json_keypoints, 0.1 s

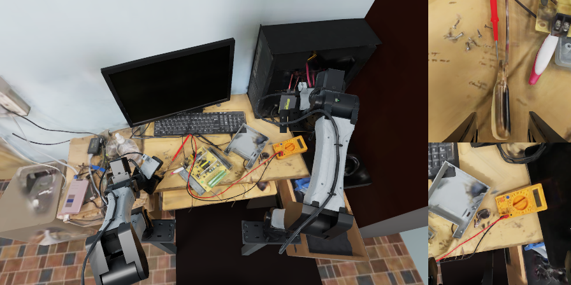R 274 -278 305, 44 -1 -90, 0 -100 1, 98. L 208 209 38, 57 -38 -72, -55 -84 0, 40. Camera -145 -8 893, 51 -1 -86, 1 -100 2
{"right": {"points": [221.3, -276.5, 412.9, 274.1, -218.6, 304.5, 274.3, -336.8, 305.9]}, "left": {"points": [139.1, 254.8, 125.3, 191.6, 183.9, 38.6, 224.5, 233.9, 38.3]}}

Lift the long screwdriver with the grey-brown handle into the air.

{"left": {"points": [145.0, 253.3, 114.4, 196.8, 182.4, 27.3, 229.6, 232.6, 26.6]}}
